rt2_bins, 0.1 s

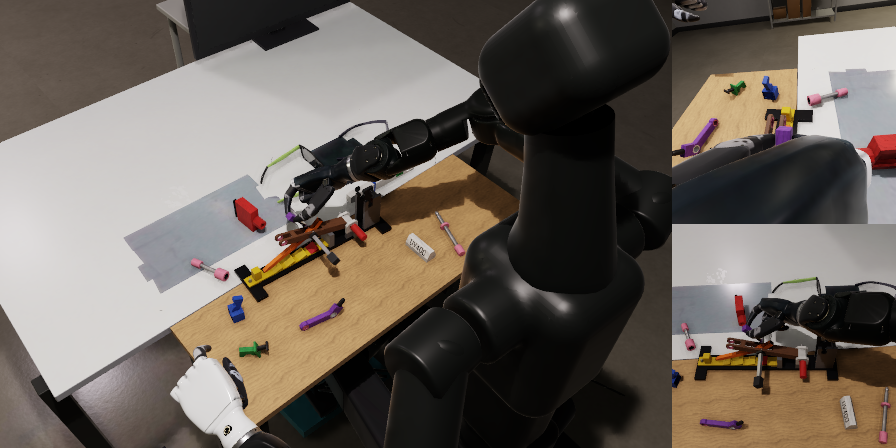R 501 111 108, -18 87 -45, 98 14 -12, 13, tips -30 90 168, -32 129 175, -33 99 117, -52 101 114, -69 103 109. L 277 395 163, 78 -40 -49, 63 44 64, 25, tips -7 88 173, -7 135 184, 6 98 122, 25 101 123, 44 103 122. Camera -267 552 1054, 55 -39 -74, -58 -81 0

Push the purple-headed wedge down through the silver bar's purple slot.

0 128 128 128 128 127 128 255 128 128 128 128 128 128 128 128 128 128 128 128 128 128 128 128 128 128 128 128 128 180 128 128 128 128 128 128 128 128 128 128 128 128 128 128 128
